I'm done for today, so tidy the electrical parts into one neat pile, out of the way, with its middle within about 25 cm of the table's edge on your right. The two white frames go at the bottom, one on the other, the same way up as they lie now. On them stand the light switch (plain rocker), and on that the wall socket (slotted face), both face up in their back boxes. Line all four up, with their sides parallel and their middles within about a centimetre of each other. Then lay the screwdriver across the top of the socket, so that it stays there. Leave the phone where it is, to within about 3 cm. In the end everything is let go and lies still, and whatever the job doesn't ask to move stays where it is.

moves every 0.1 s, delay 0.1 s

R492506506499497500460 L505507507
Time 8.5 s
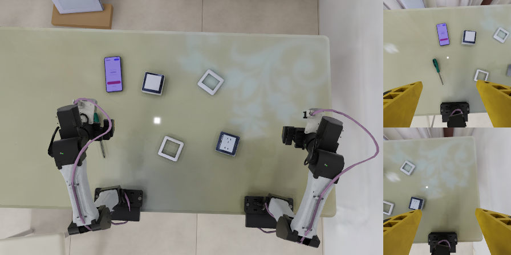C583 R595780286504588548600498496095 L420781294504590544600498494094

R484513511499494500460 L511514515500501500500
R477520518499492500477 L516522522
R472523523499490500500 L518524528500501500500
R472522527500491500500 L518525531
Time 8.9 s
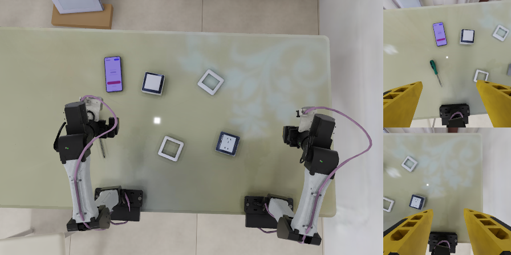C583 R588786288499589545600498505052 L425787298507591542599497490094

R472521528501491500500 L517524533502499500500
R472521528501491500500 L517524533503499500500
R472521528501491500500 L517523533503499499500
R471521528501491500500 L518523533503499499500
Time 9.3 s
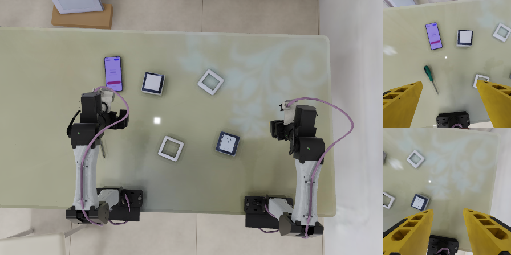C583 R580793294495590543599498516052 L430795305508591541599497488094

R471522528501490500500 L519523533503499500500
R470522527501490500500 L519524533
R470522527501490500500 L519524532503499500500
R469522526501489499500 L518524532
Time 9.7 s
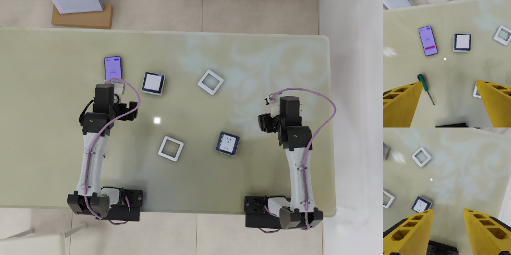C583 R571800302491591540597499526052 L437804314509591541599497486094

R469523526501489499500 L519525532502499500500
R469523526501488499500 L520525532502500500500
R469523526501488499500 L520525532
R468523526501488499500 L519523532502500499500
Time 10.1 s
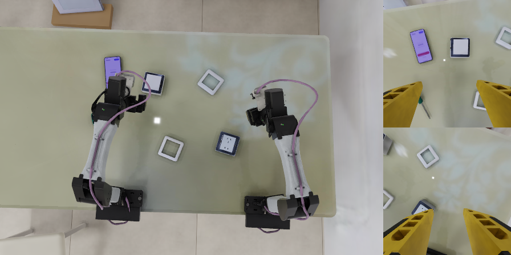C583 R562808308487592537593498536052 L443813323509591541599497484094

R467520527501487499500 L520521533503500499500
R466517528502487500500 L521519535504500499500
R466515529503487500500 L522516536505500499500
R465516528503487501500 L522516536504500499500
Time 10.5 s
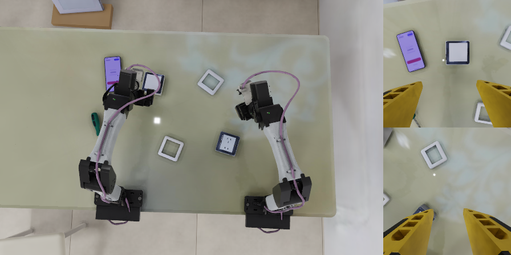C583 R554818315485594532589498546052 L449824330510592539598497481094

R464517527502486501500 L521517536504500499500
R463518526501486501500 L521519535504500500500
R463518525501486501500 L521521533503500500500
R463519524501486501500 L518522528501500500500
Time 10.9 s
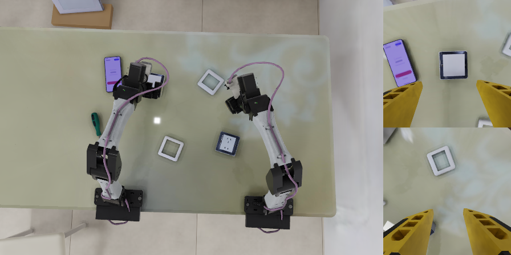C583 R545825322483594530583497556052 L456832340511591540598497479094

R463520523501486501500 L515523524500499500500
R463520523500486500500 L510522517498498501500
R463521522500486500500 L507522512497498501500
R463522520499486500500 L505513508
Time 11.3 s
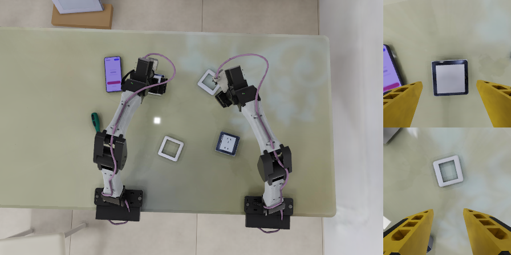C583 R535832331480594528575496566052 L460840345511592537598497478094

R465524516497486499500 L503506505
R467527514497485499500 L502499505
R469529511496485499500 L502497505
R479523503496489499500 L502498504
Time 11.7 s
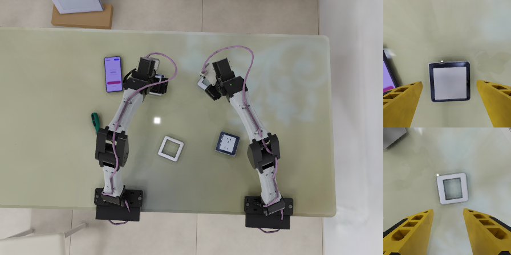C583 R525839339478594526567495574052 L460843346511593536598497479094

R483523500496492499500 L502499503
R487523497496495499500 L502500502
R486522500497496500500 L501502501
R487524499497496501500 L500502499
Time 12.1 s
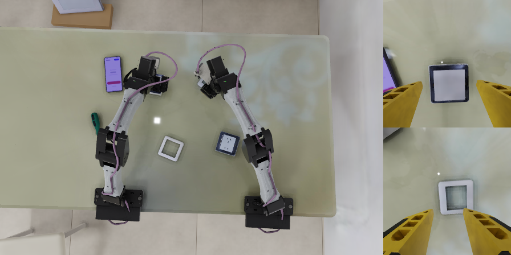C583 R521846341478595523562496578052 L461842347511592537598497480094

R489522499498497501500 L499502499
R490518499499497501500
R490515500500497501500
R491515498499497501500
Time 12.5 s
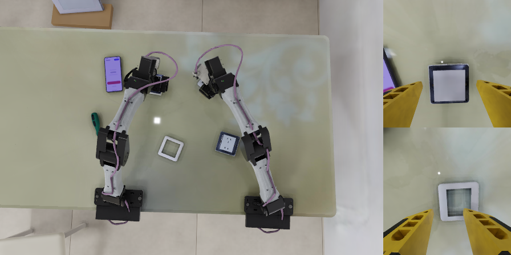C583 R520849342478595523562496579052 L461843347510592537598497480094

R492519496498497501500
R493521495497497500500
R493522495497497500500
R493520495497497500500
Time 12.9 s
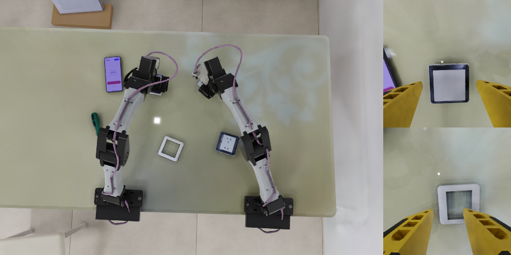C583 R520851343478595523562495579052 L461843347510593537598497480094

R493517495498497501500
R493514495498497501500
R493512495498498501500
R493508496
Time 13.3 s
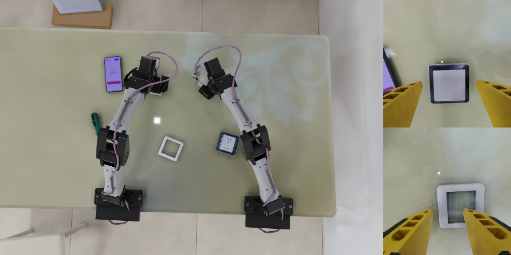C583 R520853342478595522561496579052 L461843347510593537598497480094

R493508496498498501500
R493508495498498501500
R494508495498498501500
R496507496
